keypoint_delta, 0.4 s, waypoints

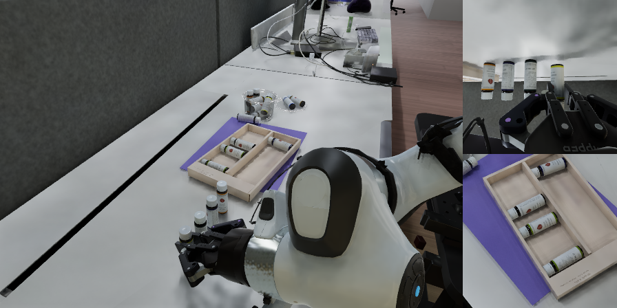R -75 421 355, -70 46 55, -62 0 -78, 23. Camera 478, 0 55 83, 100 0 0

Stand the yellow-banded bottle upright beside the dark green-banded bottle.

R500511499485499483513499519
